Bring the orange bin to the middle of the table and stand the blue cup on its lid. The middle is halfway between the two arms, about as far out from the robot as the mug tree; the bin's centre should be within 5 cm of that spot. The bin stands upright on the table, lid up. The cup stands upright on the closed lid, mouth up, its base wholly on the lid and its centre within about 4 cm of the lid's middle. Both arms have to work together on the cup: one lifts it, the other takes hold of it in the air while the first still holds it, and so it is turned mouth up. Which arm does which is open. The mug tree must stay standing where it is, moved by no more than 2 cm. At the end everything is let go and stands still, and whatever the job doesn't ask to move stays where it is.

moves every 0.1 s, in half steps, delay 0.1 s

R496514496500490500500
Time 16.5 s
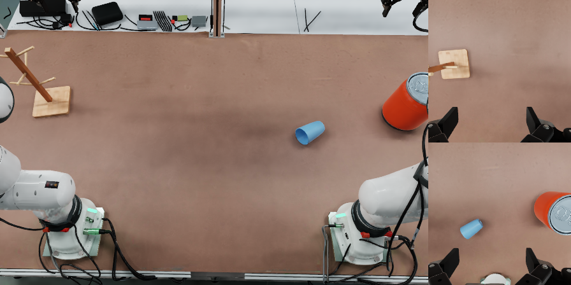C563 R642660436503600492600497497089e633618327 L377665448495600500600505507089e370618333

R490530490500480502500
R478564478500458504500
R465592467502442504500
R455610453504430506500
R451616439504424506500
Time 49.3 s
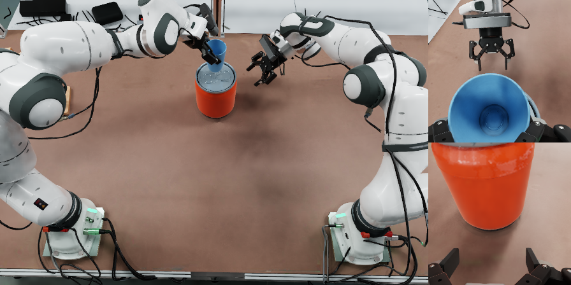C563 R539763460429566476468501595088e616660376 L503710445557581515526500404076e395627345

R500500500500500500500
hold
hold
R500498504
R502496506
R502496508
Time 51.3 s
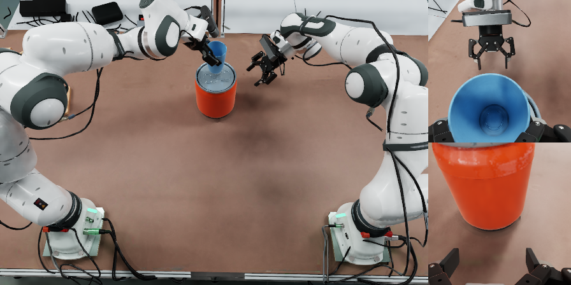C563 R539763460429566476468501595088e617660376 L503712445557581515527500404076e395628346

L506522498
L506520498
L506520498
L504520498
L504518498
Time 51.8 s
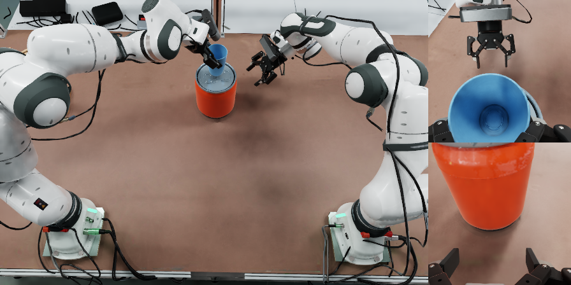C563 R539763460429566476468501595088e617660376 L504716445556581516527500404076e396629347

L504518498
L504520498
L504518498
L504520498
L504520498
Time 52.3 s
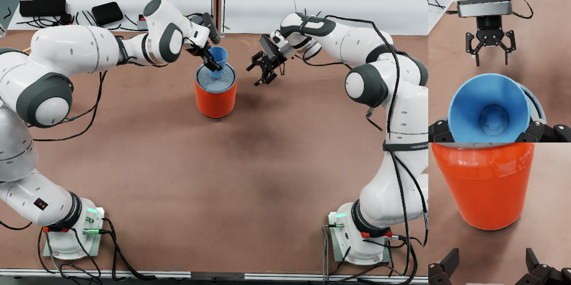C563 R539763460429566476468501595088e617660376 L504719445556582516526501404076e397629347

L504518498
L504520496
L502526496
L502530496
L502530496
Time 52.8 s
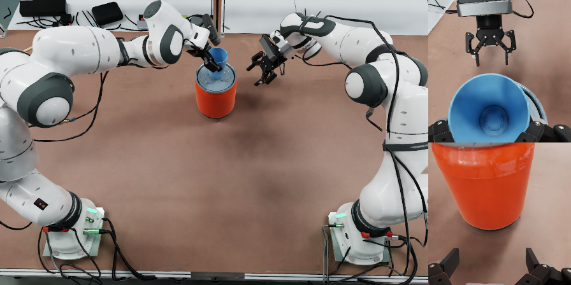C563 R539763460429566476468501595088e617660376 L504719445556581517527501404076e397629348

L500500500500500500490
hold
hold
hold
L500500500500500500514
L500500500500500500512
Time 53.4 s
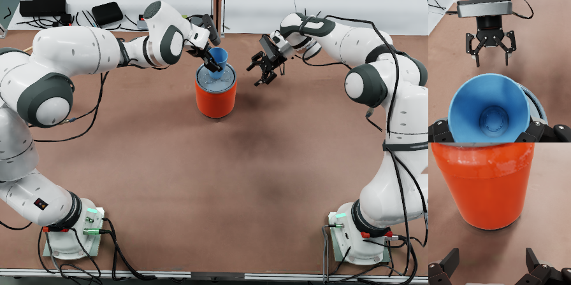C563 R539763460429566476468501595088e617660376 L504719445556581517527501404076e397629348

L500500500500500500512
L500500500500500500507
L494492498
L490484496
L472462493
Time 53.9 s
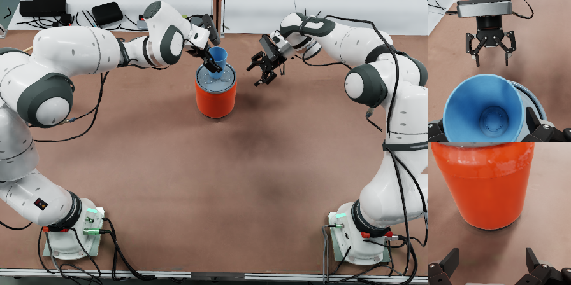C563 R539763460429566476468501595088e617660376 L504719445556581517527501404088e396629347

L456438487
L438420479
L425410470
L419408464
L417410462
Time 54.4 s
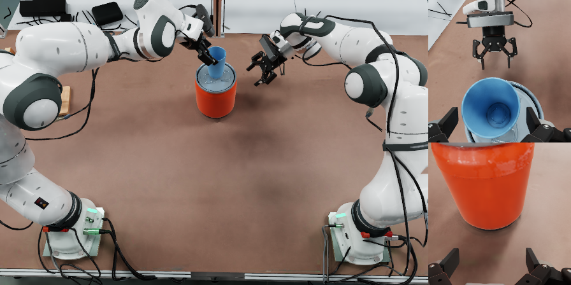C563 R539763460429566476468501595088e617660376 L498706445557580518527502404088e392625342

L429432464
L443452469
L461478475
L476496483
L482506486
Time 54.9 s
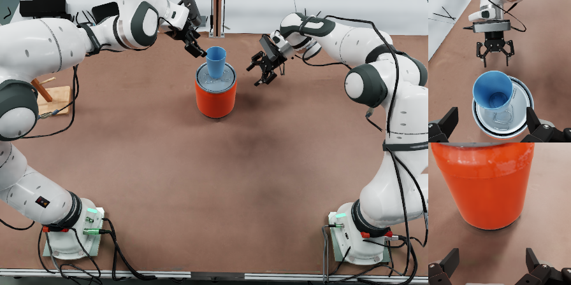C563 R539763460429566476468501595088e617660376 L490695441557580518527502404088e386620334

L486506490
L486504490
L488502492
L488500492
L490498494
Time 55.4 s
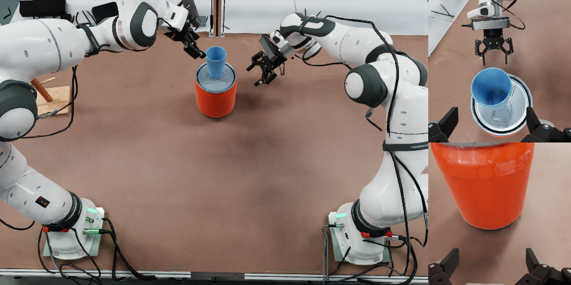C563 R539763460429566476468501595088e617660376 L489696441557581517527501404088e385620334

L492498494
L496498496
hold
hold
hold
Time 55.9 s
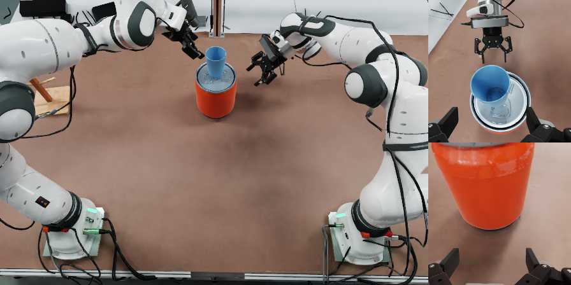C563 R539763460429566476468501595088e617660376 L488696440557581517527501404088e385620333

hold
hold
hold
hold
hold
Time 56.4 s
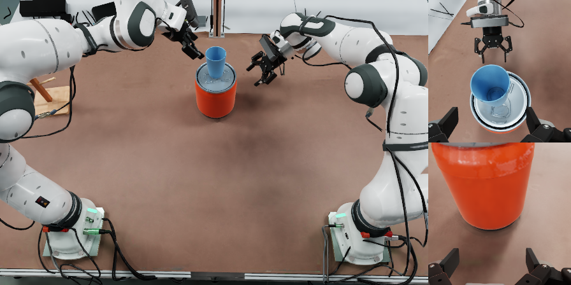C563 R539763460429566476468501595088e617660376 L488696440556581517527501404088e385620333

hold
hold
hold
hold
hold
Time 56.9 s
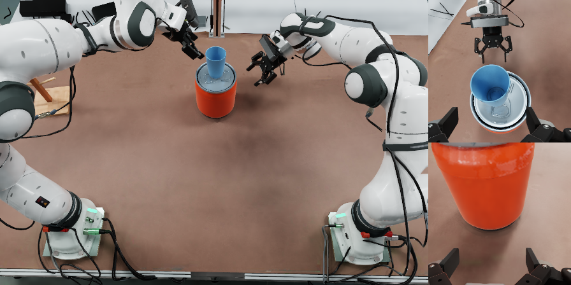C563 R539763460429566476468501595088e617660376 L488696440556581517527501404088e385620333

hold
hold
hold
hold
hold
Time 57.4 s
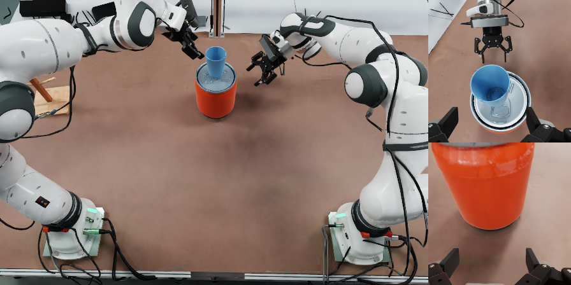C563 R539763460429566476468501595088e617660376 L488696440556581517527501404088e385620333

done
